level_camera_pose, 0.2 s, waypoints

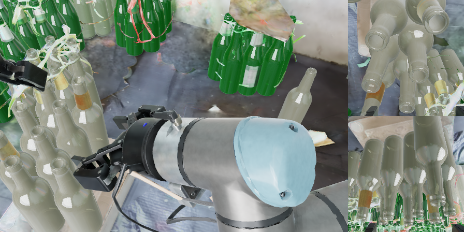R -111 412 290, -69 56 46, -56 -1 -83, 87. L -277 424 427, 9 87 49, -99 2 14, 87. Camera 850, 1 77 64, 100 -2 0
R472603322431556546444499417087 L431606357509587549401502514087

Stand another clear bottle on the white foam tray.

R482606338441561553432498426087
